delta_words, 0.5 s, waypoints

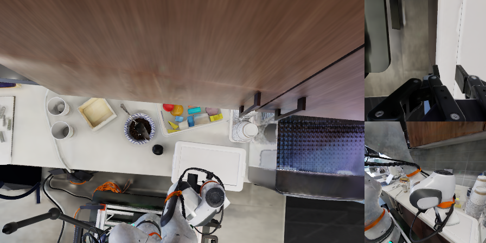R 129 1456 -129, 0 100 3, 11 -3 99, 25. Camera 1560, 1 99 11, 100 -1 0

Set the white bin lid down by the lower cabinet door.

R right 8 down 71 away 12 tipnear 2 ccw 1 close 25
